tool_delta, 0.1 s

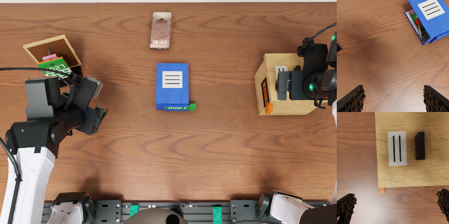R 328 657 307, 1 91 42, 100 -2 2, 93. L -194 686 259, 30 79 54, 90 -4 -44, 60. Camera 883, 0 94 34, 100 0 0

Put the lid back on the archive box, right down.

R490490493501504501501 L500500500500500500499
